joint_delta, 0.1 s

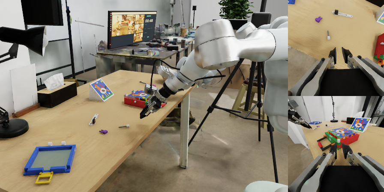R joints 14 31 -87 95 75 26 -7, 564 -100 51, 63 75 -23, 77 -64 0, 20. L joints -31 -37 85 -115 -136 -21 -63, 545 225 41, 64 14 -76, 44 -87 22, 18. Camera 121 1120 484, 40 -86 -33, -91 -42 0

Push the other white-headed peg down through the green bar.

R498500500499499501499501 L501517497504495492505500
